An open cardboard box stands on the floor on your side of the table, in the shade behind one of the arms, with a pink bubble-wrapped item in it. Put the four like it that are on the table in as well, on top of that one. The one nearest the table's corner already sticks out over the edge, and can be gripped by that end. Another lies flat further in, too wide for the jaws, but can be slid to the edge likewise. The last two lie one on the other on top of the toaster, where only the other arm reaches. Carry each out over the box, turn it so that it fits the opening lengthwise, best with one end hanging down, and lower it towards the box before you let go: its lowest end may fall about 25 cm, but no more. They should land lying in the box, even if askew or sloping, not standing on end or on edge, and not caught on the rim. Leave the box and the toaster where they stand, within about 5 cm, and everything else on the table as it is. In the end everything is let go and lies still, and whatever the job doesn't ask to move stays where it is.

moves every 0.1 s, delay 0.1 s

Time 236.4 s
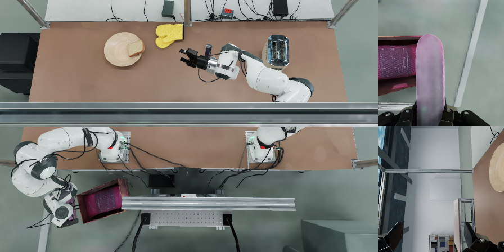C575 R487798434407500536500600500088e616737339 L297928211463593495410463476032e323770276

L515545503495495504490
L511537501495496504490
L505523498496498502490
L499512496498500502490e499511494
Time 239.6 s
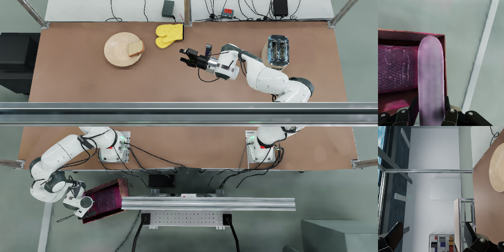C575 R487798434407500536500600499088e616737339 L298970212457590488414456473054e317806264

L502500500499499499535
L504501502500499499522
L503501503500500499508
L503501503
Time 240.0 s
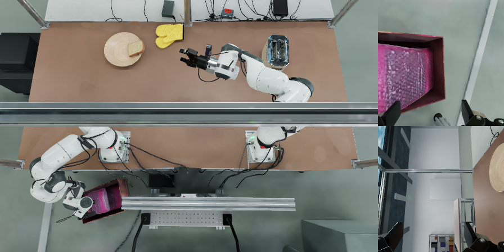C575 R487798434407500536500600499088e616737339 L298970211457589487415455473088e317806264

L503501503
L503501504
L502502504
L502501504
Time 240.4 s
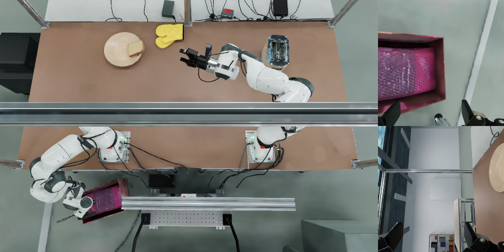C575 R487798434407500536500600499088e616737339 L298970211458590487414456473089e317806264

L501501502
hold
hold
hold
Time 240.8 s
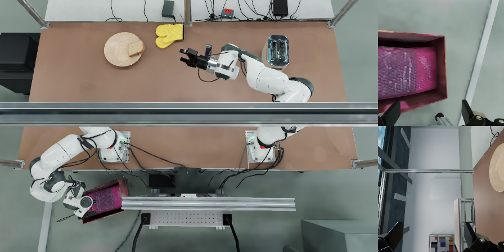C575 R487798434407500536500600499088e616737339 L299970212458590487414456473089e317804264

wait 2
L499490500
L499480500
L499465500
L498451501
L497437503
L497427505
L498423507
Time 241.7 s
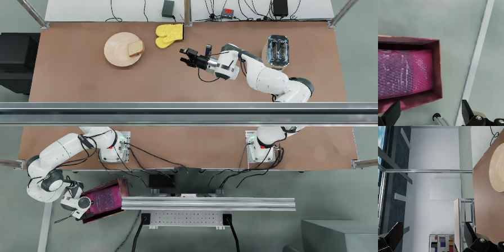C575 R487798434407500536500600499088e616737339 L298958210457589486415455474089e318795266

L498422508e510431526
L498428509e510437528
L499435510
L499447510
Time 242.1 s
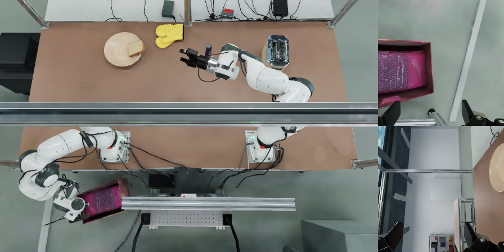C575 R487798434407500536500600499088e616737339 L296941210457589486415455474089e320781271

L500455509
L502469506
L503480504
L503488503
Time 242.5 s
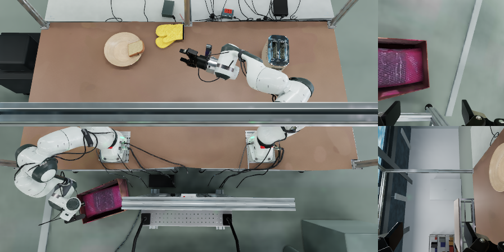C575 R487798434407500536500600499088e616737339 L295930211456589486415454474089e322772276

L503492502
L501493500
L500494500
L499495500
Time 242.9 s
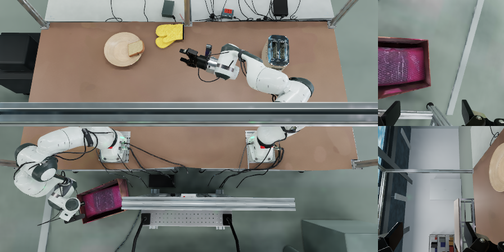C575 R487798434407500536500600499088e616737339 L296928212458590487414456473089e323770277

L499498500
hold
hold
hold
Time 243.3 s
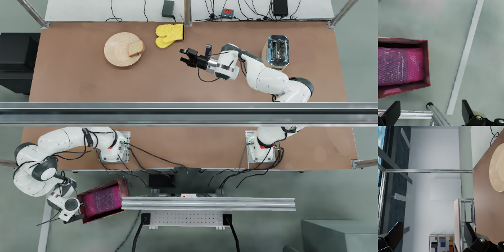C575 R487798434407500536500600499088e616737339 L296927212458590487414456473089e323769277

hold
hold
hold
hold
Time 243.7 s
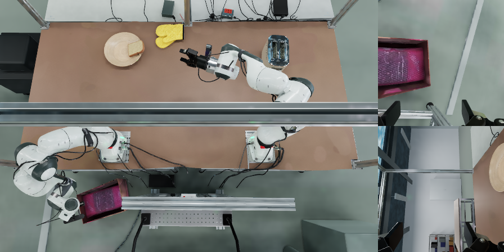C575 R487798434407500536500600499088e616737339 L296927212458590487414456473089e323769277

hold
hold
hold
hold
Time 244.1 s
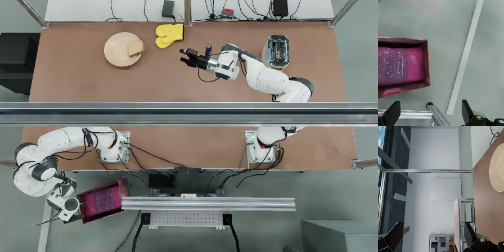C575 R487798434407500536500600499088e616737339 L296927212458590487414456473089e323769277

hold
hold
hold
hold
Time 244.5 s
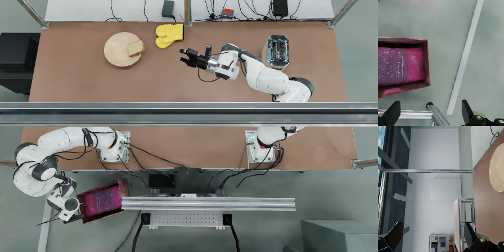C575 R487798434407500536500600499088e616737339 L296927212458590487414456473089e323769277

done
